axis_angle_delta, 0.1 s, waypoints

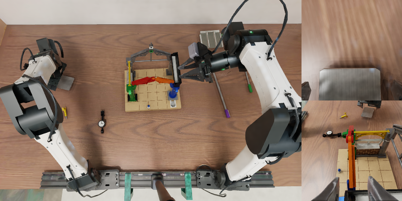R 355 -79 242, -5 89 -45, 100 4 -4, 30. L 436 484 29, 13 48 -87, 97 -23 1, 87. Camera 62 32 784, 33 -1 -94, 0 -100 0

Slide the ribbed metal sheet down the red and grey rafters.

right position: 0.0 0.0 0.0; rotation: -0.97 -0.18 0.17 0.6; gripper: 2.9
left position: 0.1 0.4 -0.8; rotation: 0.20 0.37 -0.90 1.5; gripper: 8.7
